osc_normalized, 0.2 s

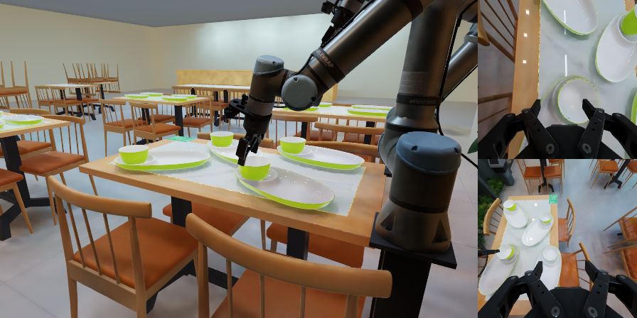R 377 -309 429, 49 0 -87, 0 -100 0, 88. L 472 168 97, 31 -18 -93, 0 -98 19, 87. Camera 66 962 382, 46 -83 -31, -88 -48 0

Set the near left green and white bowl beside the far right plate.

[0.000, 0.000, 0.000, 0.000, 0.000, 0.000, -1.00, 0.000, 0.000, -0.031, 0.000, 0.000, 0.000, -0.09]
